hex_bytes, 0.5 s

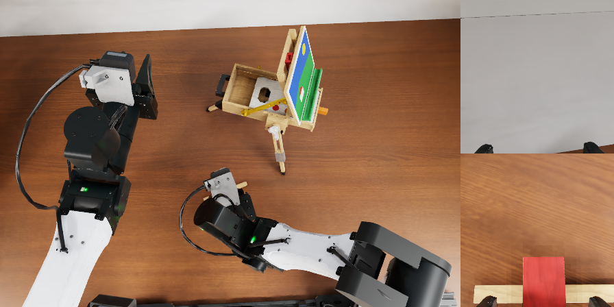R -21 853 231, -26 71 66, 93 0 38, 42. L -159 541 380, 14 0 99, 99 -1 -14, 41. Camera 896, 0 93 37, 100 0 0

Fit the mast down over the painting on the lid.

7E98018328008008008DB8008008008008008008F3
